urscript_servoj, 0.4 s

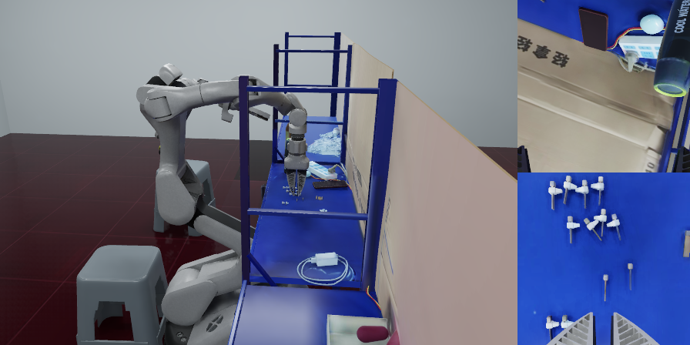R joints 20 0 -118 -72 65 -59 44, 505 46 51, 0 1 -100, 100 -4 0, 13. L joints 115 13 -82 -166 34 -68 -62, 350 341 305, 92 1 -38, -14 94 -32, 119. Camera 550 -1761 798, -11 93 -34, 99 11 0
servoj([0.3427, -0.0023, -2.0632, -1.2629, 1.1333, -1.0243, 0.7700]) # right
rq_move(228) # right
servoj([2.0009, 0.2271, -1.4339, -2.9022, 0.5864, -1.1884, -1.0904]) # left
rq_move(2) # left

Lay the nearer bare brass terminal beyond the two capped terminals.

servoj([0.3526, 0.0465, -2.0936, -1.2096, 1.1033, -0.9843, 0.8356]) # right
rq_move(224) # right
